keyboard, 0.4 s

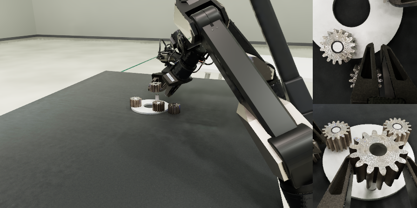R 0 274 941, -49 24 -84, -86 2 51, 50. L 41 271 877, -43 81 40, 71 3 71, 11. Camera 332, 0 34 94, 100 0 0

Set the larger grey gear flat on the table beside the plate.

R> a6 r1 s23 e5 x42 L> a24 r23 w11 q5 z55
